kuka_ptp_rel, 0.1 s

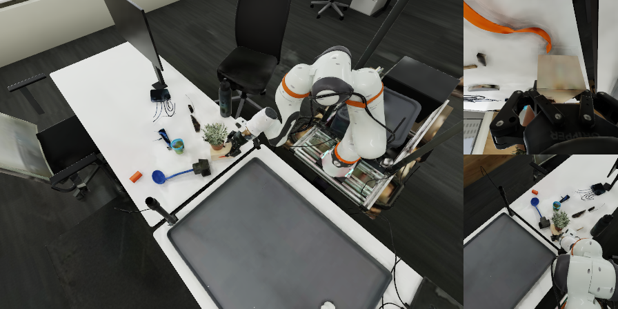R joints -55 32 -8 -134 -46 213 22, 391 -466 48, 53 -34 -77, 54 84 0, 69. Camera 771 -6 1002, -35 -38 -86, -74 67 0

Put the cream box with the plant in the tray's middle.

PTP_REL {A1 -0.09, A2 -1.22, A3 0.11, A4 -0.57, A5 -0.82, A6 -0.54, A7 0.73}
GRIP(29.2)
